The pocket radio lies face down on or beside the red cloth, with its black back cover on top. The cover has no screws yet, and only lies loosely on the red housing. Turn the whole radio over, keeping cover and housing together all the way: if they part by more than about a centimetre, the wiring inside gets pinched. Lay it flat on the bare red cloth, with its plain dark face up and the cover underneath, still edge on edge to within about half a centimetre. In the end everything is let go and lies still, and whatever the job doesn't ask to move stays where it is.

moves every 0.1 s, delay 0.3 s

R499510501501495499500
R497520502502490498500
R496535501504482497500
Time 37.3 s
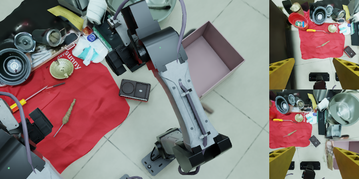C573 R496681334473589536579499561094 L428680278470588536577500563094

R495542499507477497500
R496551495508471497500
R496558493508468497500
R497562490507468496500
R496563488506468496500
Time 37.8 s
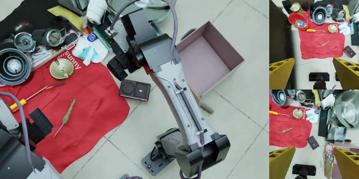C573 R495696336471589535569494572094 L428680278470588536577500563094

R496562486504470497500
R497562485503472498500
R497555487501477498500
R497550489498481498500
R497539493496486499500
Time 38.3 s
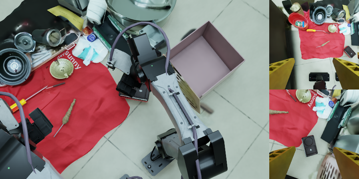C573 R495725333465589528539486591094 L428680278470588536577500563094

R497530496495491499500
R497515498497494501500
R496505499499496502500
R496499500500497503500
R496499500500498503500
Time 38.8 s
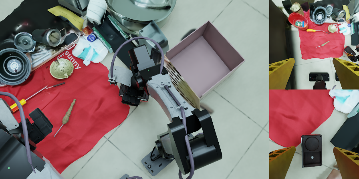C573 R495744329465592518521489597094 L428680278470588536577500563094

R497499500
R497499501
R497499500
R498500500
hold
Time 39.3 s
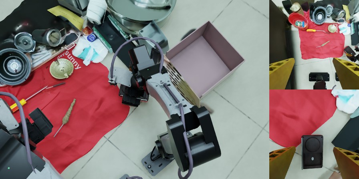C573 R495745329464592516519490598094 L428680278470588536577500563094

hold
hold
hold
R502504499499501499500
R505507498497501498500
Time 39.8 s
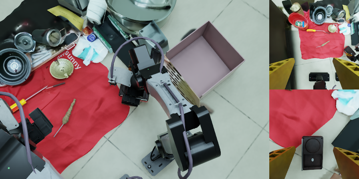C573 R494745329463591516518490598094 L428680278470588536577500563094

R505513497495501498500
R504517498494501497500
R502520498494500497500
R501521499494500497500
R500519498495500498500
R500516498496500498500
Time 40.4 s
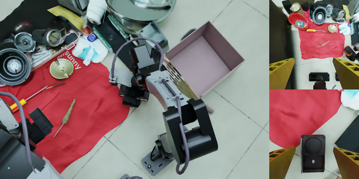C573 R495749329465593511519495598094 L428680278470588536577500563094

R500509498497500498500
R500504499
hold
hold
hold
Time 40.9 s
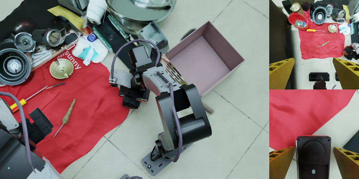C573 R496756328467594505519501598094 L428680278470588536577500563094

R499499501500500500463
R500499501500500500463
R500499501501500500483
R500499501500500500489
R500499501500500500489
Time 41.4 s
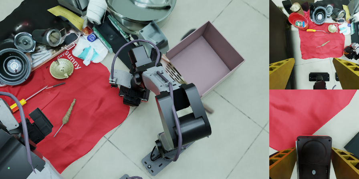C573 R496756328467594505519501598072 L428680278470588536577500563094

R500499501501500500489
R498492501500501501490 L499504505503498497500
R497484501499502501490 L498507510506496494500
R489475503497508505490 L496513518510492490500
R481467507496514510490 L497516524514490485500
R469462511494521515490 L498520527517487480500
R461462509489525519490 L499522529519485477500
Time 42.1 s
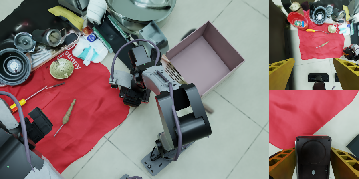C573 R496755326468595501520505598069 L427682279471588538576497565094

R457466504484527521490 L501521529520485475500
R457468501480528521490 L503521529520485472500
R457470499477528520490 L504520528520485471500
R457472500474527520490 L505519527519485470500
R457474499472526519490 L508518525518486469500
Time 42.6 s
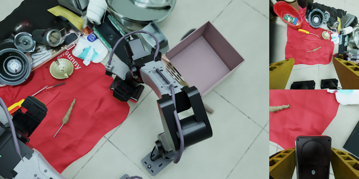C573 R487746329455589500544522587069 L425691289483585550561469573094

R458475498470525519490 L509517523518487468500
R458474496469523518490 L510516521517488467500
R460473495467521517490 L511515520516488467500
R461473494465519516490 L513513519515489466500
R462473494464518515490 L514512516515490465500
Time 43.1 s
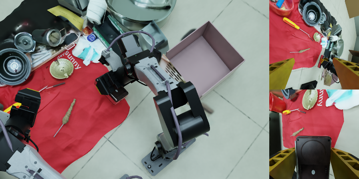C573 R474740328437577492561556556069 L425701298499575566531438572094

R463473493463516514490 L515512514514492464500
R465472491462514513490 L517511513513493464500
R467472490461512512490 L519509511512494463500
R469472489460510510490 L521507509511495463500
R471472488459508509490 L523505508510497462500
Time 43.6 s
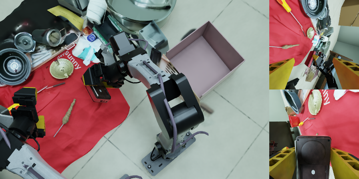C573 R463735327424562481561579511069 L429709304514561578494422562094

R472472488458506508490 L525505507509499461500
R476473488461504507490 L526503507508502464500
R479474488465502505490 L528500507507504467500
R483476490472500505490 L527496508506506475500
R485478492478499505490 L527495509504508480500
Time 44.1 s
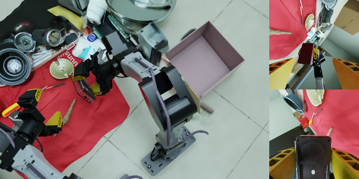C573 R453730324415543468553577464069 L435716307530543585458426552094

R489482494485498504490 L519494507503506487500
R492485495491498504490 L511495504503504492500
R493486496496497504490 L507495502503502495500
R494488496498497505490 L506495501503502496500
R494488497499497505490 L506495501502502496500
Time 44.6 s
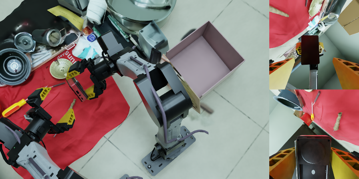C573 R449727322414531461550563440069 L443717309543531585443436552094

R494489497499497505490 L506494501503503497500
R495490498500498504490 L504495501502502498500
R497493499500498503490 L503497501
R499497499 L501498501
hold
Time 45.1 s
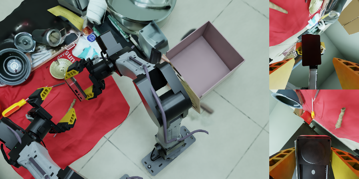C573 R448725321413528459549562439069 L444716310544528585442437551094

hold
hold
hold
L500497505501501501500
L501494510501502502500
